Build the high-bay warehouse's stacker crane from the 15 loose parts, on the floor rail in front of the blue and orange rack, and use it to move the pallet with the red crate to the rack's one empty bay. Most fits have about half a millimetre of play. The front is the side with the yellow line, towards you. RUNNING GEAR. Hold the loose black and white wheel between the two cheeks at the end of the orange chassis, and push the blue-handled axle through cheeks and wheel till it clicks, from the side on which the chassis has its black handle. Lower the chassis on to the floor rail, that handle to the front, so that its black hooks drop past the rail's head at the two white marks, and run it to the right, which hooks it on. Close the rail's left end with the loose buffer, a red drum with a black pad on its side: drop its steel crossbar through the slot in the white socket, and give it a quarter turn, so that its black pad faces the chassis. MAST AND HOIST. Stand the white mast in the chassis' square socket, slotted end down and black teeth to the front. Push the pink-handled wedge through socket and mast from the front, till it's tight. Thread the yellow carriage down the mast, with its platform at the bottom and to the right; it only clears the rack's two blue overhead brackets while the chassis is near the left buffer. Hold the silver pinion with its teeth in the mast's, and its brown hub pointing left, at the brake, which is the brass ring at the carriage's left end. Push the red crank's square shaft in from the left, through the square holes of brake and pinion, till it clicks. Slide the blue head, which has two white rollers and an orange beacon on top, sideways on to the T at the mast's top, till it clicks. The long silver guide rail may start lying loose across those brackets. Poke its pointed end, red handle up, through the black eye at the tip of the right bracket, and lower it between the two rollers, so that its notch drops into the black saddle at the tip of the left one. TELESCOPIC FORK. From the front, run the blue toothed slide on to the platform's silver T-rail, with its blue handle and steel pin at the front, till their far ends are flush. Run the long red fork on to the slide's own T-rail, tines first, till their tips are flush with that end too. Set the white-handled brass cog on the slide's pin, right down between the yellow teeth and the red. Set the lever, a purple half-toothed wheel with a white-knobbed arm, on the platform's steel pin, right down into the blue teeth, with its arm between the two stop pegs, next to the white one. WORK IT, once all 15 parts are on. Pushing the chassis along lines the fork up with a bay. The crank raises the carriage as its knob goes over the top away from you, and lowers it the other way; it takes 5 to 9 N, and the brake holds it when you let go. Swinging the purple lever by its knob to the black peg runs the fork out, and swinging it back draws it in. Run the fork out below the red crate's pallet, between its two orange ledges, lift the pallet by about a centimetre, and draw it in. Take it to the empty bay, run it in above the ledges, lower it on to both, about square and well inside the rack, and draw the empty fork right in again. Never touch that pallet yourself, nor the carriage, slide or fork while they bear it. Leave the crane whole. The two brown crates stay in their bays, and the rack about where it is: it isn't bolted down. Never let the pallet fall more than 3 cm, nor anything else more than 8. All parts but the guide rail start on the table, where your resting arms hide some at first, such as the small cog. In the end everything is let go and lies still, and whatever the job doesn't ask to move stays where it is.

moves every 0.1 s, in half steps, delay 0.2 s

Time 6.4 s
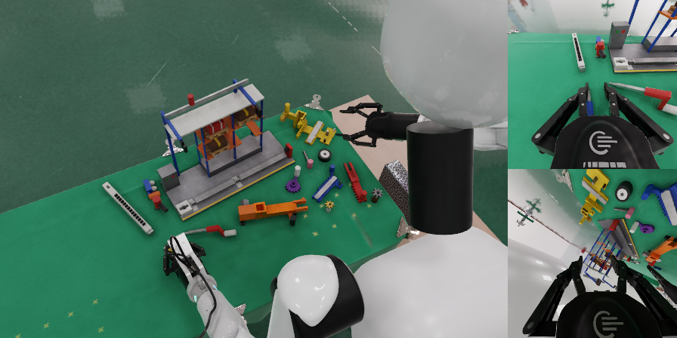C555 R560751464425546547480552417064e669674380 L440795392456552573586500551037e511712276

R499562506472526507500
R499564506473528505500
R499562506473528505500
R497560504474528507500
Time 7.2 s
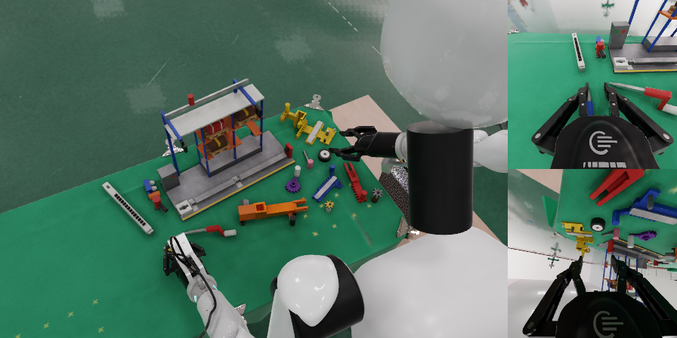C555 R561776467440559554443517419064e660682384 L440795392456552573586500551037e511712276

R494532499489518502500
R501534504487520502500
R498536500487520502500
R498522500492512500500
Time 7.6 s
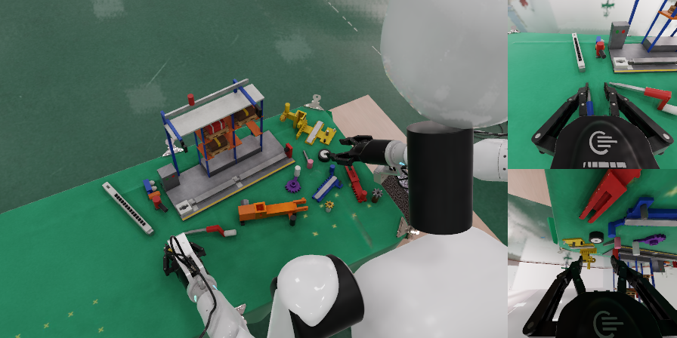C555 R562785467448564557431508428064e655688384 L440795392456552573586500551037e511712276

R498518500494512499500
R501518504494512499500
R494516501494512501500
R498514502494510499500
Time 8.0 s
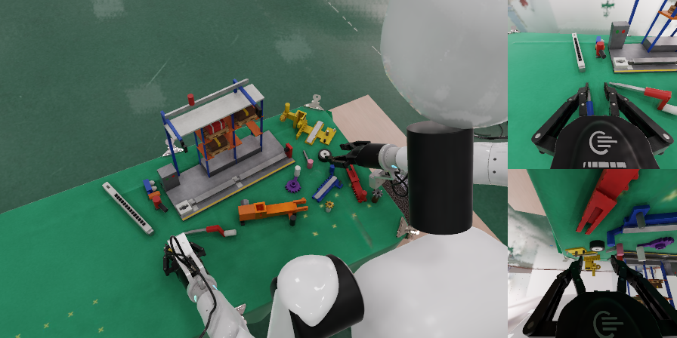C555 R562790467454568558424504435064e651691384 L440795392456552573586500551037e511712276

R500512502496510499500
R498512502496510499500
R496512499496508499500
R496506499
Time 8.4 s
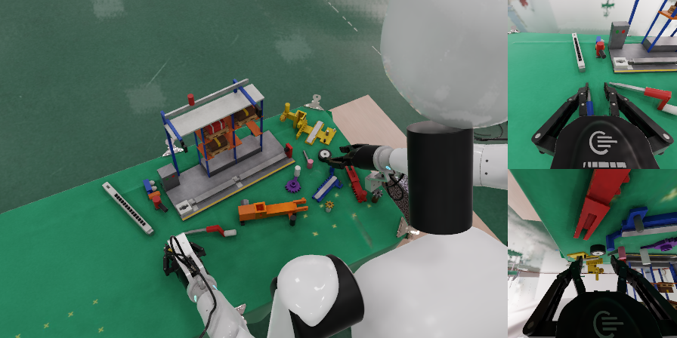C555 R562793467459570559419503441064e647693384 L440795392456552573586500551037e511712276

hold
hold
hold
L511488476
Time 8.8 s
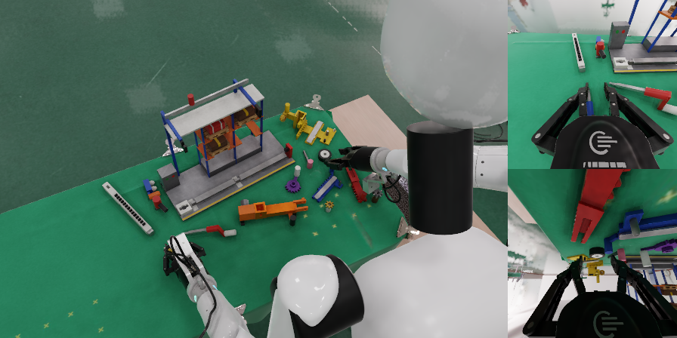C555 R562794467461571559418502443064e646695384 L440795392456552573586500551037e511712275

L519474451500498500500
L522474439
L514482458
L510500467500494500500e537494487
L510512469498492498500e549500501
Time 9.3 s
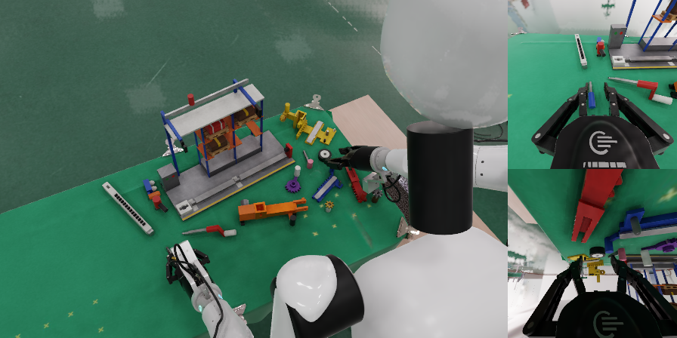C555 R562794467461571559418502443064e646695384 L444791384456552573586500552037e514709267

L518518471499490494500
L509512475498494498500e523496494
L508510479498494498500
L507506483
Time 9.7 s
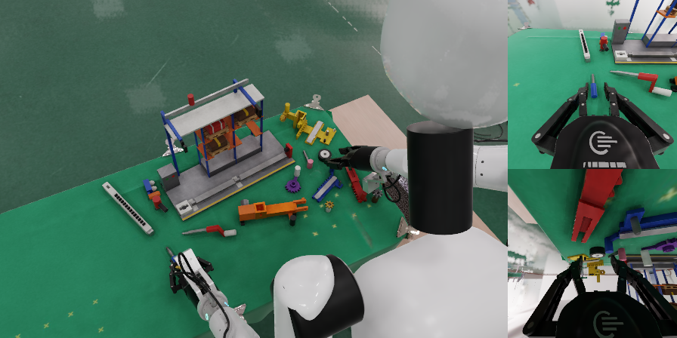C555 R562794467461571559418502443064e646695384 L446793378453553570583500555037e520708265

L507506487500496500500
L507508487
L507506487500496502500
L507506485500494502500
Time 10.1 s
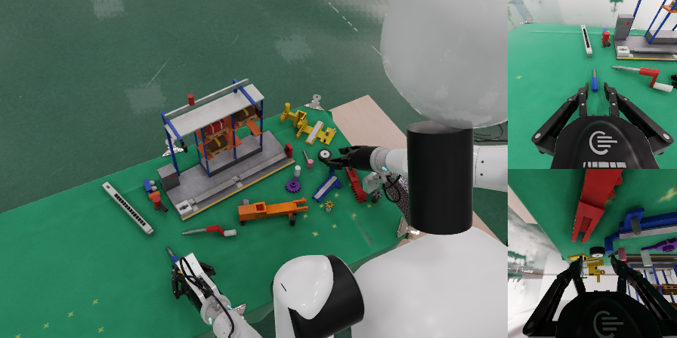C555 R562794467461571559418502443064e646695384 L447794375452555569582500557037e521708264

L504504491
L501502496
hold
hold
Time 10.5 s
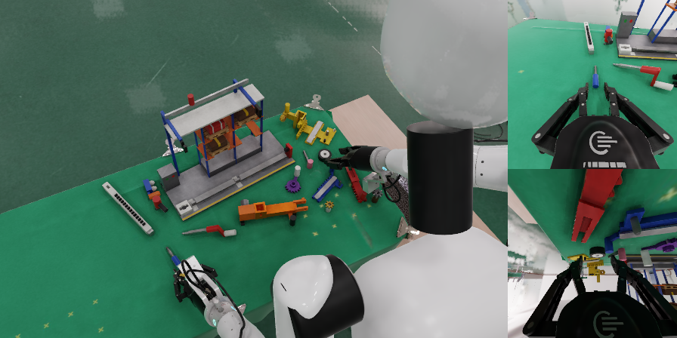C555 R562794467461571559418502443064e646695384 L448795373450556567580499560037e522707263

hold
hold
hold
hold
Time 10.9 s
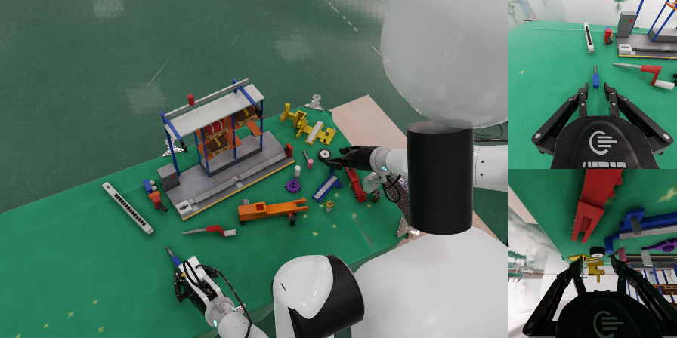C555 R562794467461571559418502443064e646695384 L448795373450555567580500560037e522707263

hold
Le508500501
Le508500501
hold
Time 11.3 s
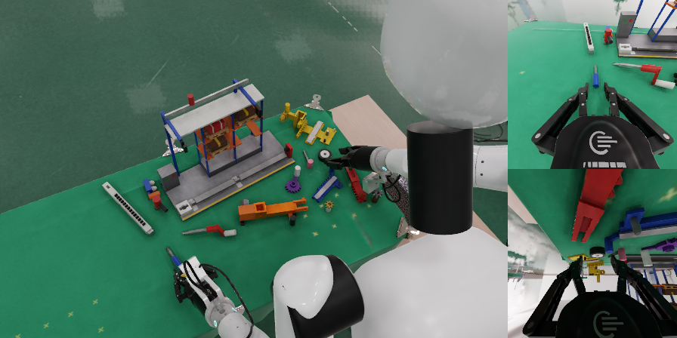C555 R562794467461571559418502443064e646695384 L448795373450555567580501560037e521707263

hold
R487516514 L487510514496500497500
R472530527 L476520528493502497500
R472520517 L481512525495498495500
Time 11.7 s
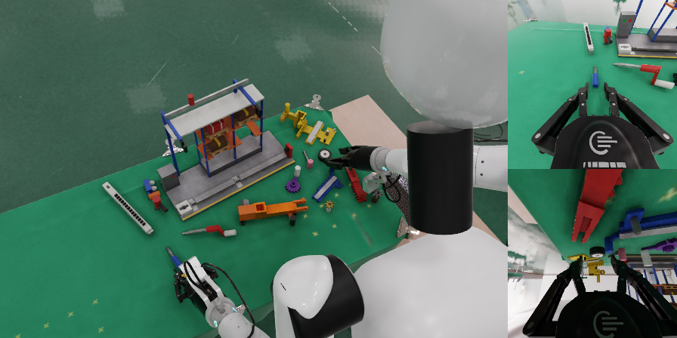C555 R562795468461571559418502443064e645695384 L448796373450555567581501559037e520707263

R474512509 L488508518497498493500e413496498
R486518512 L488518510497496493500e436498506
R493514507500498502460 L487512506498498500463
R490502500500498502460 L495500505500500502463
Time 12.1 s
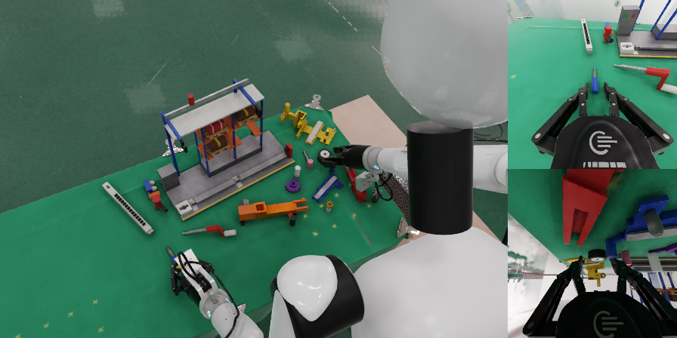C555 R558799472461571559417502444064e639697386 L445799378451558566581501559037e510708266

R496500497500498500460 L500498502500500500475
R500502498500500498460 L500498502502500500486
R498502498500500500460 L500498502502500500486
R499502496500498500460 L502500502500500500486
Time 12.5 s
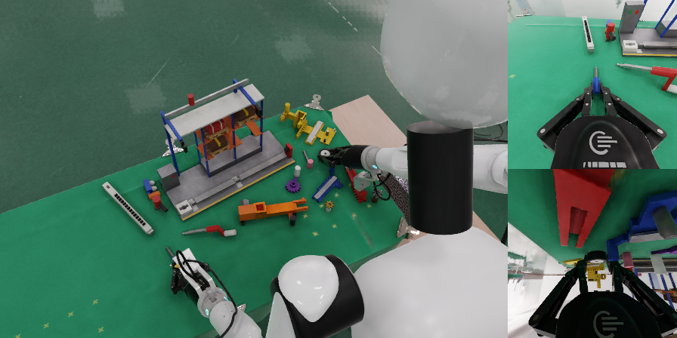C555 R557800473461571559418501443043e637697386 L444800378451558565580501559015e507708267

R500492498 L502488502
R504482499 L498478502
R502458502 L496460499507502503490
R499444504 L496446499511502506490
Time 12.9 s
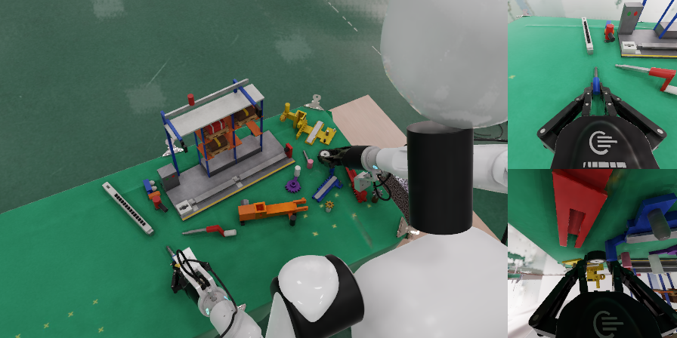C555 R557799472460571558418501443044e638697386 L444798379451558565581501559015e507708266

R501460506 L502466498505502505490e504490480
R503486505 L504486503e489496494
L496496499
L494496501
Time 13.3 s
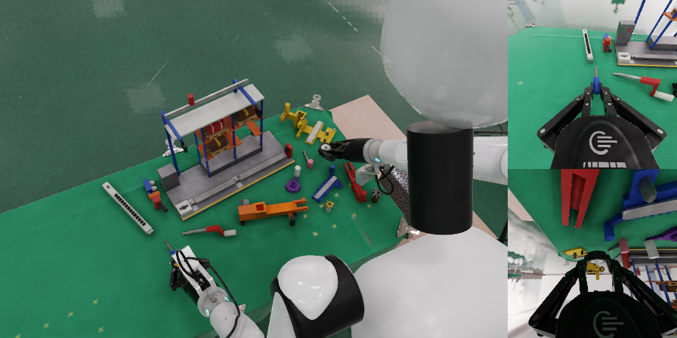C555 R557791473460571558418501443044e641693388 L445791378451554568581500559015e508706262

L498496502
L498498502
hold
hold
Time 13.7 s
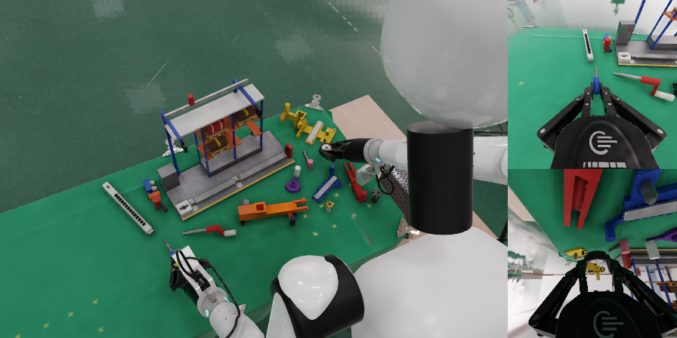C555 R557792473460571558418501443044e641693388 L444791378450554568581501559015e507706262

hold
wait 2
L527492489509500498490
L553486475516498493490
L578494462514502492490
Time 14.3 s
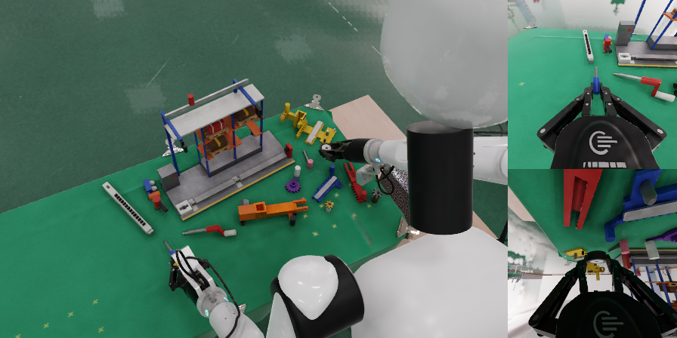C555 R557792473460571558418501443044e641693388 L444790379450553569581499559015e507706261

L553492475507504497490e482478466
L546486482506506499490
L552480481514500492490
L570488472514504492490
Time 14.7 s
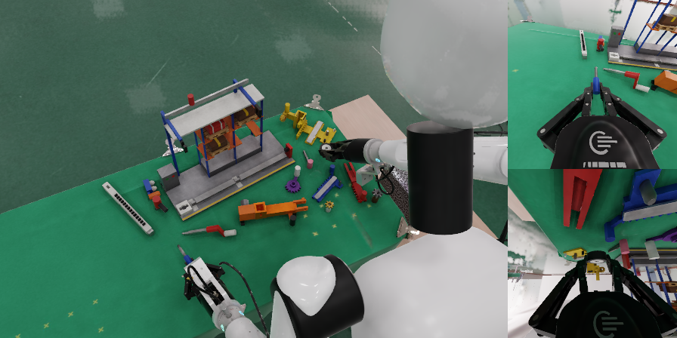C555 R557792473460571558418501443044e641693388 L455788374453549573580488559015e511703256

L542492481509504498490e482488488
L542496496502508498490
L556496506506508491490
L576500508507510485490
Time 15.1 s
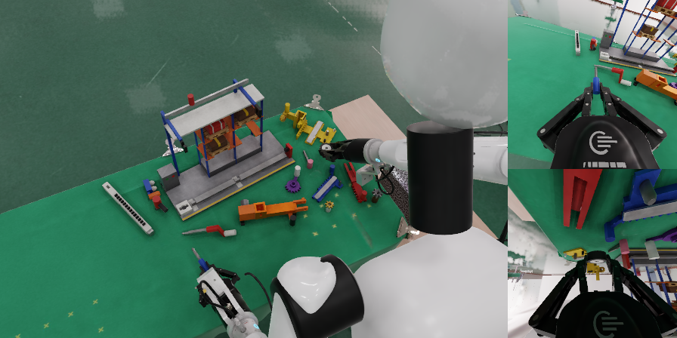C555 R557792473460571558418501443044e641693388 L466786370457546577580480557015e508700252

L544500502503508493490e476494498
L544500504501510492490e469494500
L553500508502512488490
L573502512505516487490
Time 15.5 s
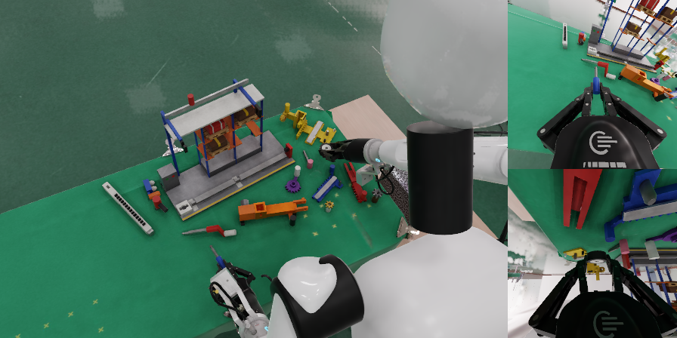C555 R557792473460571558418501443044e641693388 L478786372465546581581471551015e505699251

L546500507503512493490
L544500506501512494490
L557500509502512488490
L577502512503516484490
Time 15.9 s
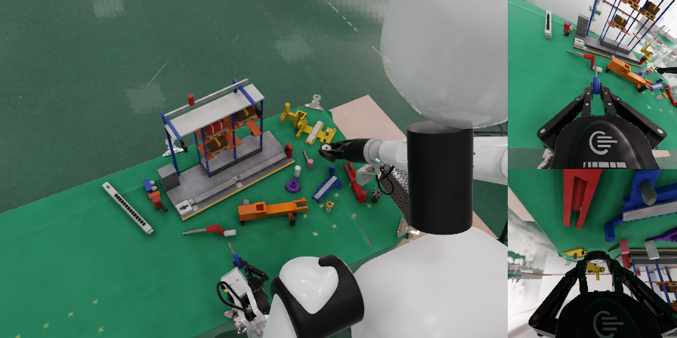C555 R557792473460571558418501443044e641693388 L489787373476547585582464544015e500698252

L548502507500512492490
L544502506499512494490
L559500509500512488490
L575504510501516486490
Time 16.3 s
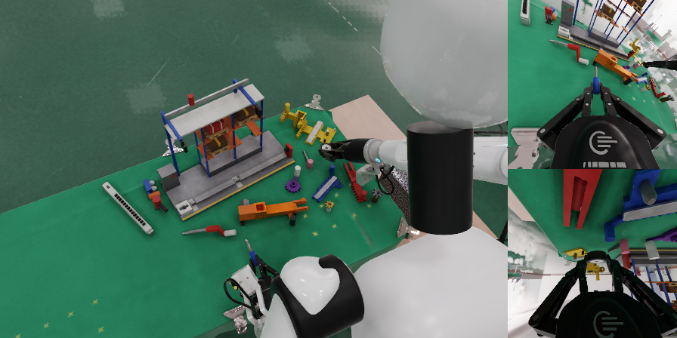C555 R557792473460571558418501443044e641693388 L500787375487548587582456536015e497698253

L548500507501510492490
L544502506501512492490
L560502507503514486490
L572502509503518486490
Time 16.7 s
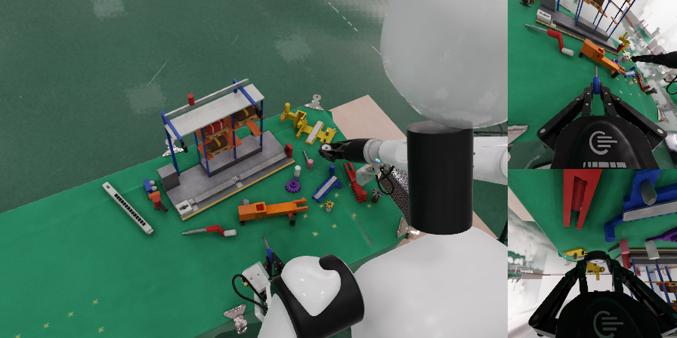C555 R557792473460571558418501443044e641693388 L512787377498548588581449529015e494698255

L546502505501510492490
L542502514503508493490
L557506521505510485490
L572504530507514483490
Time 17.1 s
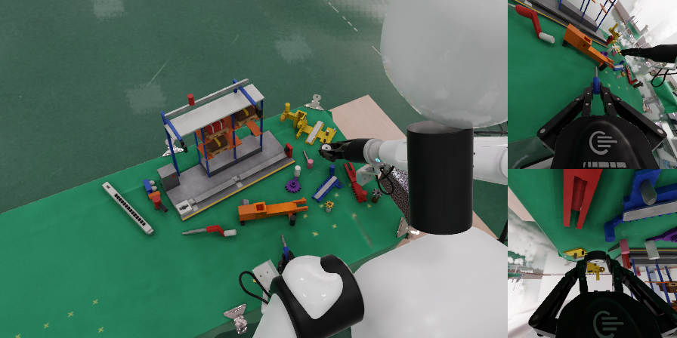C555 R557792473460571558418501443044e641693388 L523788379510546588578442522015e490700260

L541502518506508491490
L533506531508504489490
L533514541507500485490
L536510547508502487490
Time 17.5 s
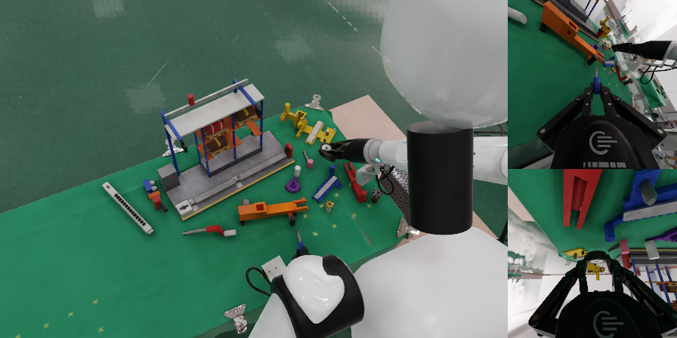C555 R557792473460571558418501443044e641693388 L533790383519542589573433515015e490704268

L533506539506500489490
L518504522505500495490
L512500521503500494490
L506502522
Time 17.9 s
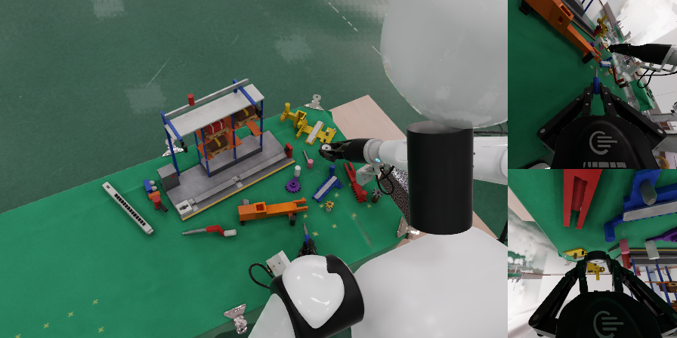C555 R557792473460571558418501443044e641693388 L539793391523536590566426513015e495710278

L503498525
L505500517502502498490
L503502515
L503500515502500498490
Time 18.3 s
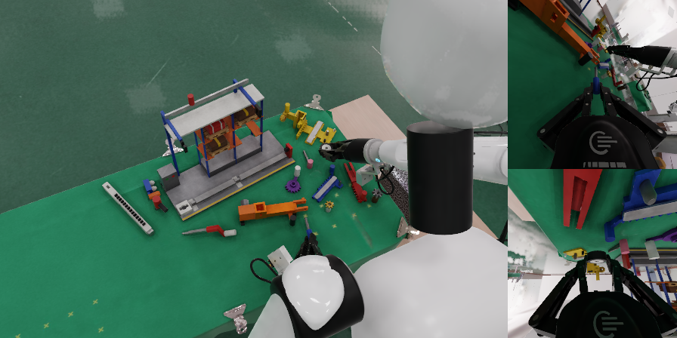C555 R557792473460571558418501443044e641693388 L540793395523535591565425512015e497711282

L505498515
L506500513
L504498509
hold
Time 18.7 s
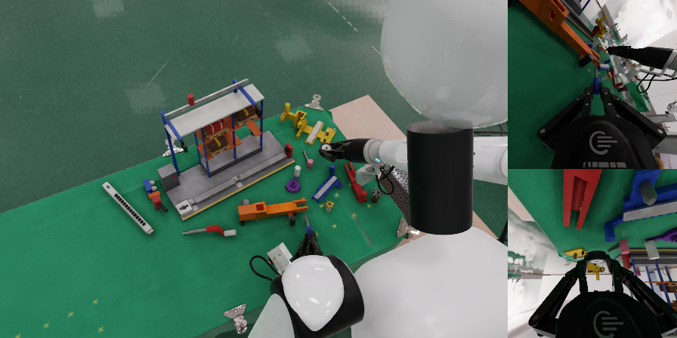C555 R557792473460571558418501443044e641693388 L540793398524534591564424511015e498712285

hold
hold
R496494487507488495490
R492490476516474491490
R492492468518466489490
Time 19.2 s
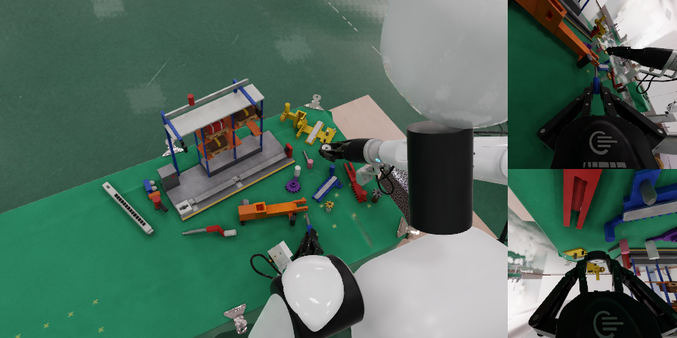C555 R556791472460570559419502441044e642693388 L540793398524534591564424511015e498712286

R496494467518466489490
R494490468518468489490
R494490466518468489490
R492490468520468490490
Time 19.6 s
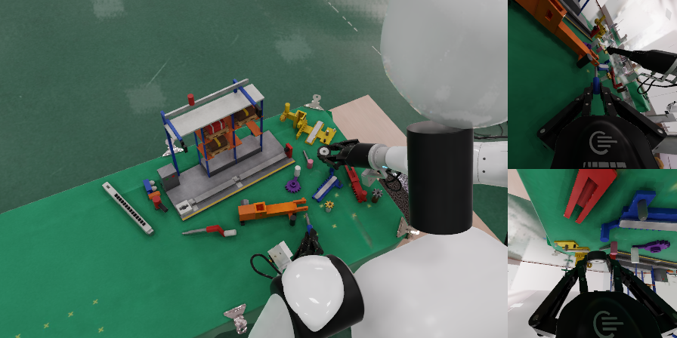C555 R554789467451566557435516426044e647693385 L540793398524534591564424511016e498712286

R494492468522470490490
R494492466524472490490
R494492466524472490490
R493494464524472490490
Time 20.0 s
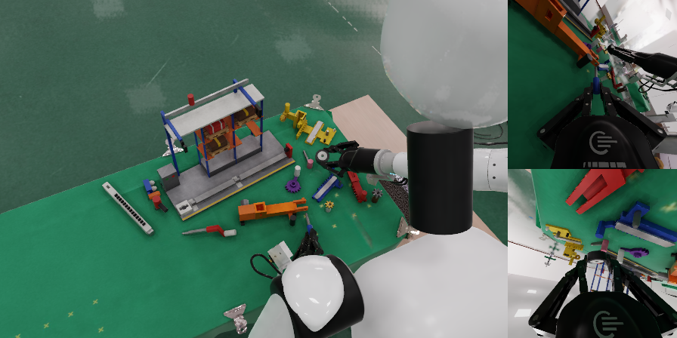C555 R552786461443561556454533418044e652693381 L540793398524534591564424511016e498712286

R492494466527474489490
R493496464527476489490
R489494461525476488490
R489492463527478489490
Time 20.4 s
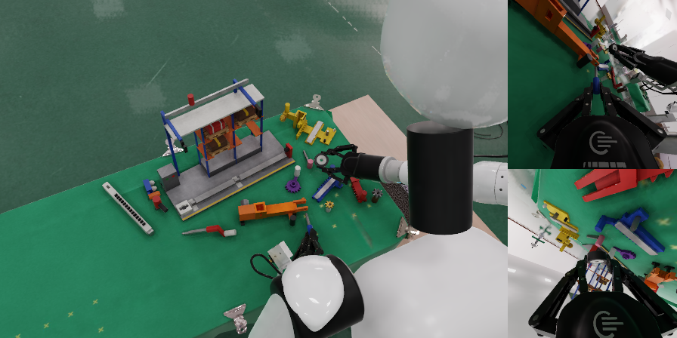C555 R550784455437555555473552419044e654697372 L540793398524534591564424511016e498712286

R488492465529478487490
R487500459529480487490
R487502459527480487490
R487508459525482484490
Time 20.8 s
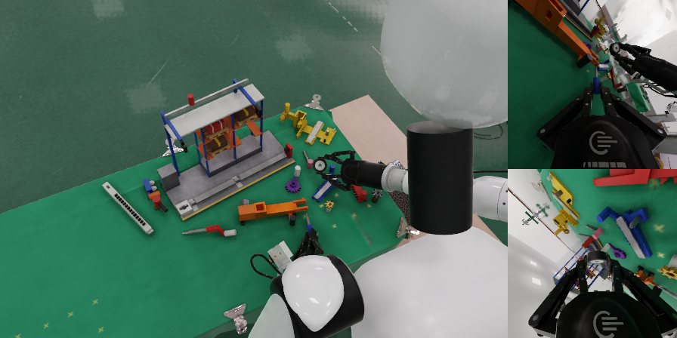C555 R548781449433549556492570429044e654701362 L540793398524534591564424511016e498712286

R489508461528482483490
R487504463530484483490
R487508461528484483490
R485510459526486482490
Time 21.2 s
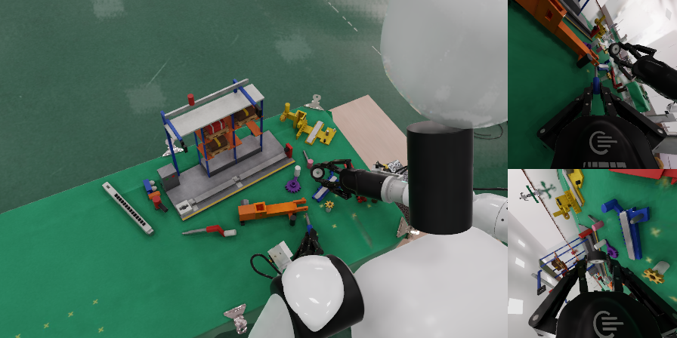C555 R546781443431545557510583446044e651706350 L540793398524534591564424511016e498712286

R487506461528486483490
R485506461528486483490
R487508461526486482490
R487508461524486480490e472506452
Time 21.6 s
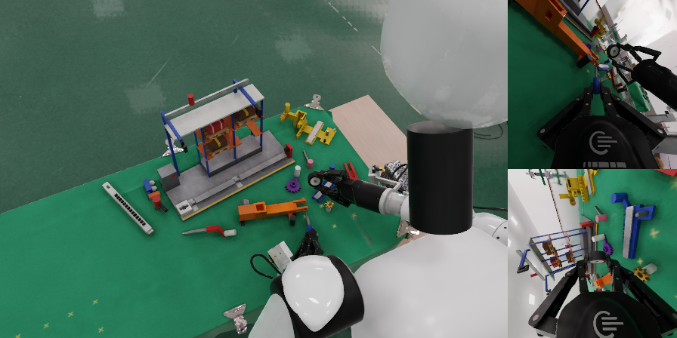C555 R543782436431542558527590467044e645711337 L540793398524534591564424511016e498712285

R487506463526486480490
R486504467526488482490
R489506471517492487490e480500468
R491506474512494488490e493498480
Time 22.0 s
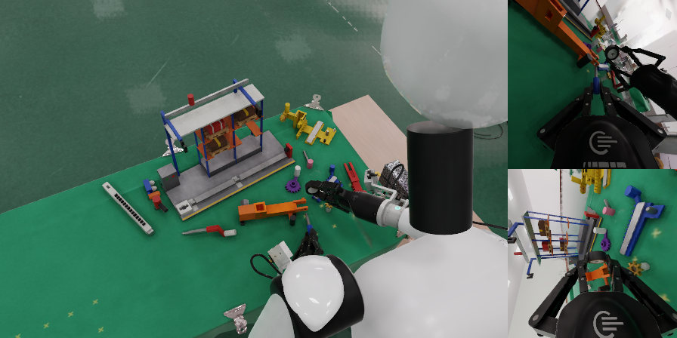C555 R541783429431540560544589490044e638712327 L540793398524534591564424511016e498712285

R496502487507496493490
R496502489507496495490
R494500487510494492490
R493504482510496492490
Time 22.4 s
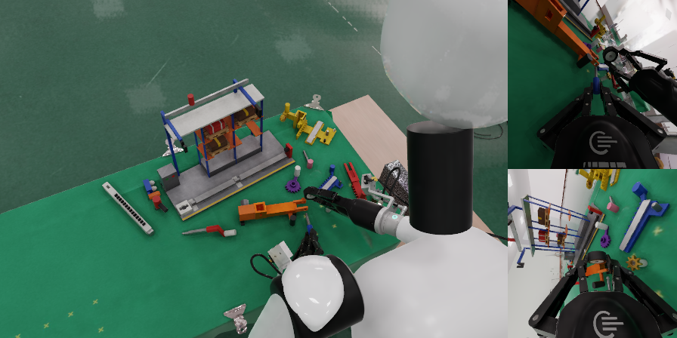C555 R540783426431540560551586500044e635712322 L540793398524534591564424511016e498712285

R493502482512494492490
R493504484509496494490e500498492
R496504491e510498500
R499504494
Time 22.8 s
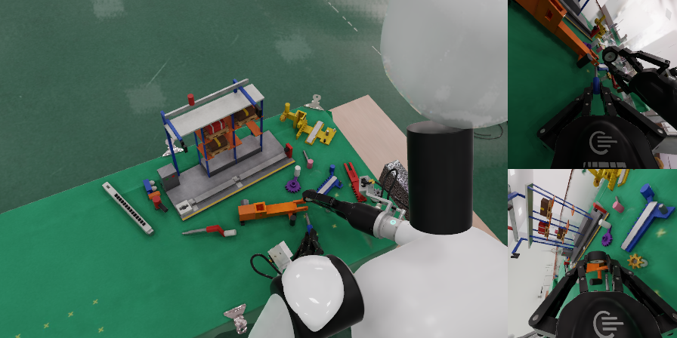C555 R539783423431539561556582510044e632712319 L540793398524534591564424511016e498712285

R504504499
hold
hold
hold
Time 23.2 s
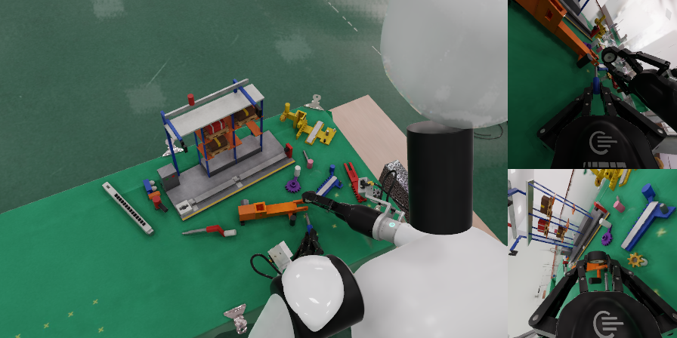C555 R539783423432539561557582511044e633712319 L540793398524534591564424511016e498712285

R497504495498498502490
R495508495496496501490
R494508499
R498506502498496498490
R498506500e515500517
hold
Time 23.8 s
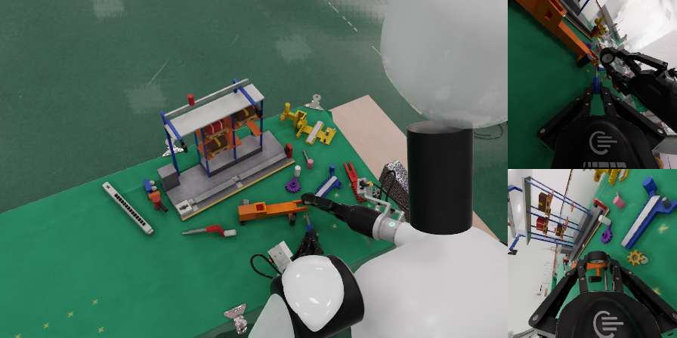C555 R538785421430541559556582510044e635712321 L540793398524534591564424511016e498712285

R499498504
hold
R500502502
R500504502
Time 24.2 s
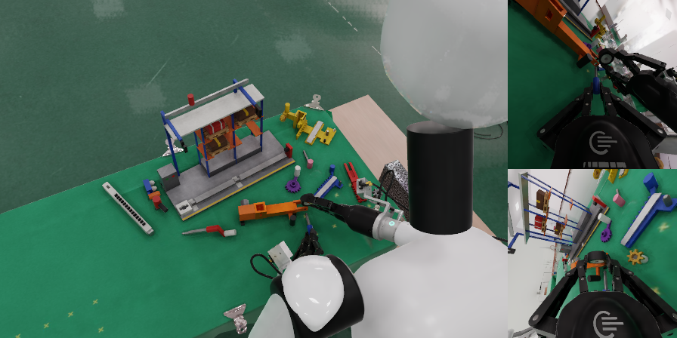C555 R538786421430541558556582510044e636712323 L540793398524534591564424511016e498712285

R498506502
R498506502
R498510500
R500500500
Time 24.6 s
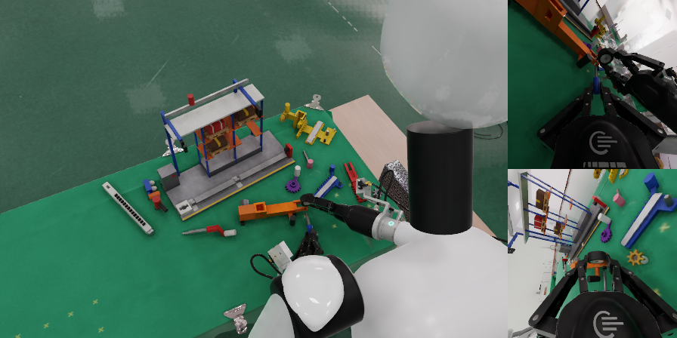C555 R537786422430541558556582510044e636712323 L540793398524534591564424511016e498712285

R500500500
hold
R502506500
hold
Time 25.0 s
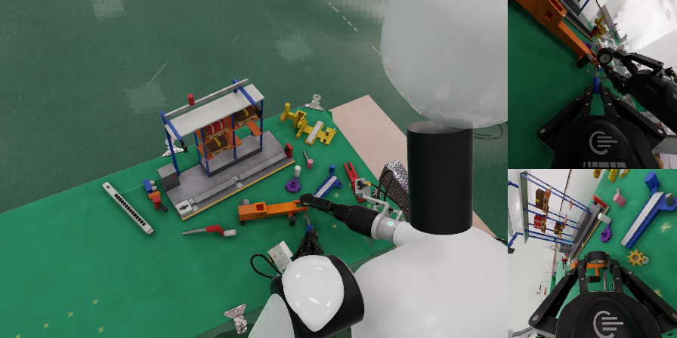C555 R537787422430541558557582510044e635712323 L540793398524534591564424511016e498712285

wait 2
R498504500
R496510499
R496510499
R496510499
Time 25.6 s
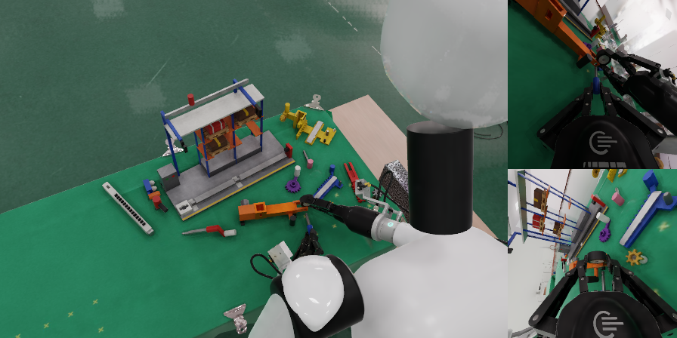C555 R537788422430541558557582510044e634713323 L540793398524534591564424511016e498712285

R496514497
R496512497e503502507
R496512497e504500509
R496516497
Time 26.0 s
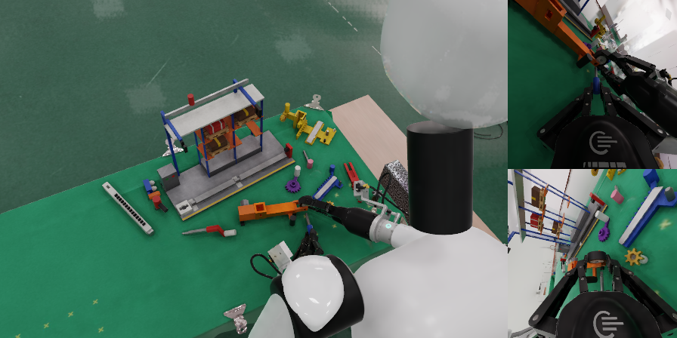C555 R536789422430541558557582511044e632713323 L540793398524534591564424511016e498712285

R498514498
R497512495498502500490
R497514495
R497512495
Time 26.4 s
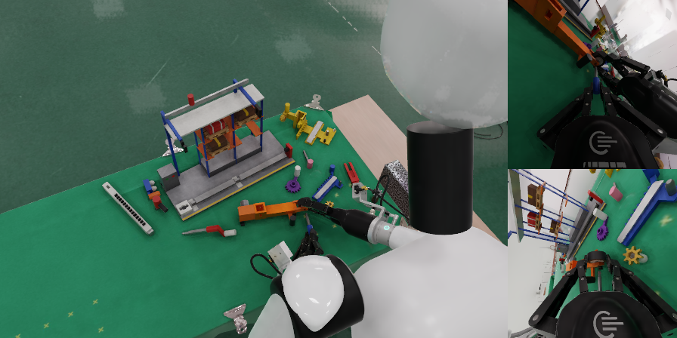C555 R536792422430541558556582510044e631714324 L540793398524534591564424511016e498712285

R500508498e507500507
R500504498e511500508
hold
hold
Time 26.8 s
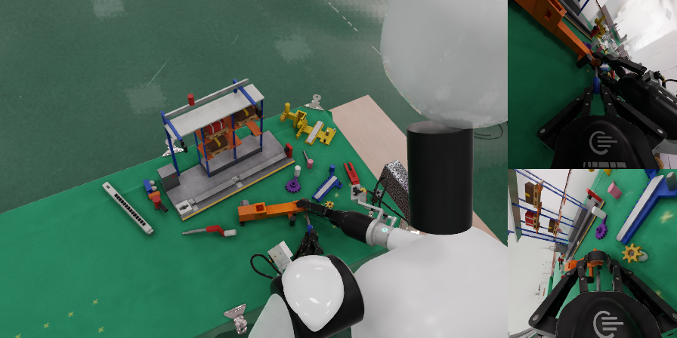C555 R535793421430541559557582510044e630714324 L540793398524534591564424511016e498712285

hold
hold
R500502500502502500490
hold
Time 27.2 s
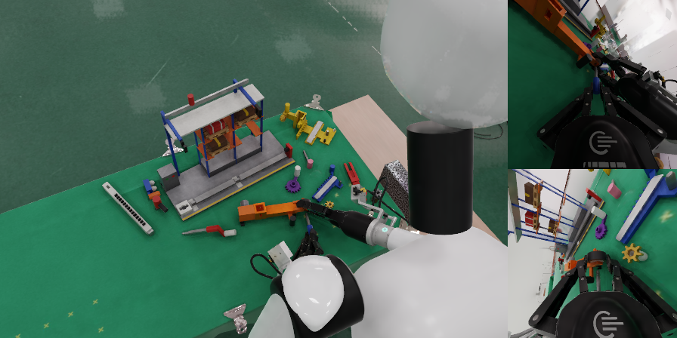C555 R535793421430541559557582510044e630714325 L540793398524534591564424511016e498712285

R500502500502504502490
R498498500
Re500500502
Re507500505
